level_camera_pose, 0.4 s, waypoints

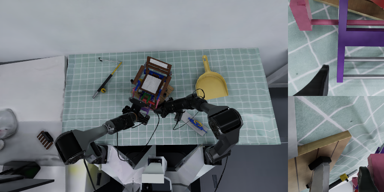R 10 993 231, -78 62 -1, -37 -48 -80, 26. L -93 984 207, 16 93 33, 90 0 -43, 92. Camera 1062, -6 95 30, 100 6 0
R503748308422562499463452420026 L477746302516593533590500457092

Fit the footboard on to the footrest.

R509743308422562499463452420027 L477744301515593533590500457093
